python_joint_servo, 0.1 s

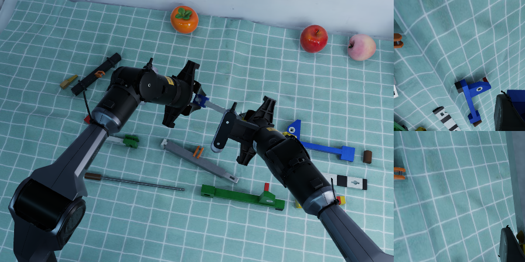R joints 35 98 -78 -12 32 -40, 401 -38 212, 64 29 -71, 77 -26 58, 18. L joints -18 108 -98 -24 53 -78, 443 71 202, 36 -46 -81, 82 -27 51, 24. Camera -5 3 1022, 41 6 -91, 15 -99 0
right.servo_j([0.612, 1.703, -1.365, -0.203, 0.552, -0.702])
right.gripper.move(0.018)
left.servo_j([-0.309, 1.894, -1.703, -0.420, 0.931, -1.364])
left.gripper.move(0.024)

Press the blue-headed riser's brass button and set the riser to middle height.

right.servo_j([0.623, 1.707, -1.369, -0.192, 0.535, -0.709])
right.gripper.move(0.000)
left.servo_j([-0.341, 1.883, -1.699, -0.439, 0.945, -1.394])
left.gripper.move(0.000)
